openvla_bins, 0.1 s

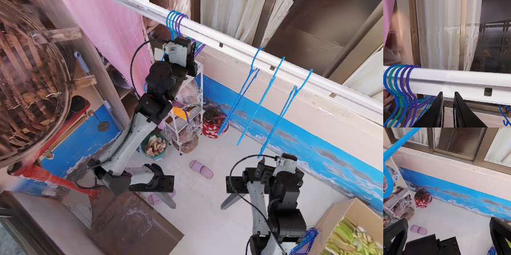R 312 131 737, 31 -53 79, 95 21 -23, 98. L -2 -265 651, 39 -89 24, 92 35 -20, 14. Camera 2034, -2 -45 -89

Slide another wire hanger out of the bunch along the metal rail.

128 128 128 128 128 128 255 115 118 133 128 128 128 37
